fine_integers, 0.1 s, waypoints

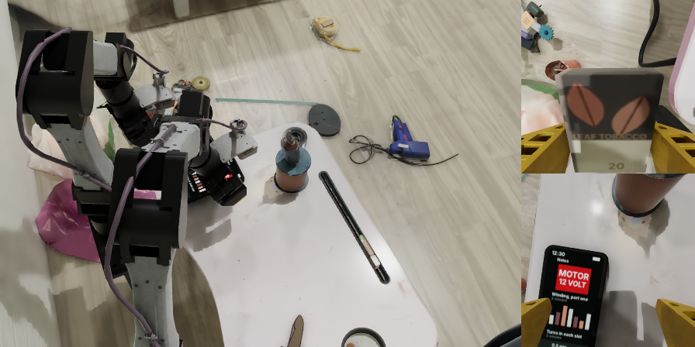R 243 197 334, 38 8 -92, 18 -98 -1, 93. L 117 390 321, 15 3 -99, 18 -98 -1, 63. Camera 73 -411 1346, 20 49 -85, 92 -38 0
24345,19668,33420,-30210,-2699,-6040,9303,11711,39043,32060,-31016,-2741,-2353,6321

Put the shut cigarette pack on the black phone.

26983,16314,34662,-28946,-6309,-6084,9400,13716,35593,31939,-31069,-2443,-2195,5725
